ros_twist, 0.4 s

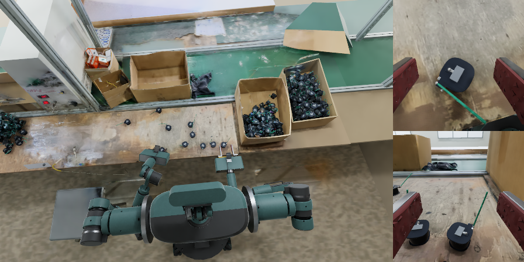R 353 -194 94, 100 0 -10, 0 -100 -1, 58. L 390 199 60, 64 -18 -75, -27 -96 0, 58. Camera -18 -1 1257, 39 -2 -92, -9 -100 -1

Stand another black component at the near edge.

right_twist: {linear: {x: 0.000, y: 0.000, z: 0.000}, angular: {x: 0.00, y: 0.00, z: 0.00}}
right_gripper: {position: 0.057}
left_twist: {linear: {x: 0.006, y: -0.026, z: 0.033}, angular: {x: 0.00, y: 0.00, z: 0.00}}
left_gripper: {position: 0.058}
